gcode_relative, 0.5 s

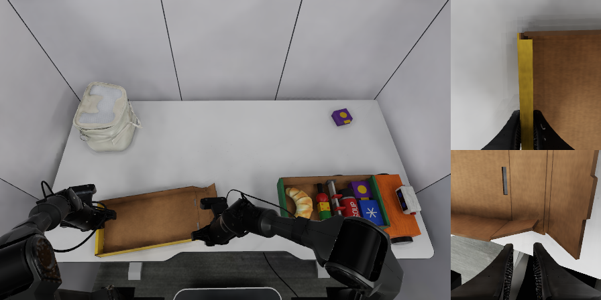R 167 59 42, -6 34 -94, 16 -93 -34, 16. L 215 393 30, 3 0 -100, 16 -99 1, 9. Camera 10 19 856, 49 -1 -87, -1 -100 0

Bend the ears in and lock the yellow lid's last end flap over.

T1 G91 G1 X38.9 Y4.6 Z24.8 A-0.3 B0.0 C0.2 S15.6
T2 G91 G1 X0.0 Y0.0 Z0.6 A0.0 B0.0 C0.0 S0.0
